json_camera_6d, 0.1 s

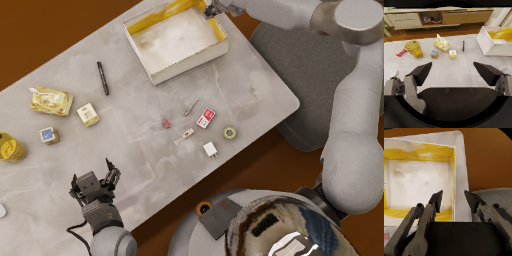R 76 -401 1292, -14 -10 99, 87 -48 8, 54. L -290 110 1062, -37 -58 72, 89 -45 9, 98. Camera 1300, 0 -25 -97
{"right": {"position": [0.076, -0.401, 1.292], "rotation": [-0.469, -0.870, -0.153, 0.872, -0.484, 0.076], "gripper": 0.054}, "left": {"position": [-0.290, 0.110, 1.062], "rotation": [-0.274, -0.676, -0.684, 0.886, -0.455, 0.094], "gripper": 0.098}}

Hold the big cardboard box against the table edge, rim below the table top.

{"right": {"position": [0.074, -0.400, 1.320], "rotation": [-0.473, -0.869, -0.145, 0.871, -0.486, 0.073], "gripper": 0.028}, "left": {"position": [-0.290, 0.110, 1.062], "rotation": [-0.274, -0.676, -0.684, 0.886, -0.455, 0.094], "gripper": 0.098}}
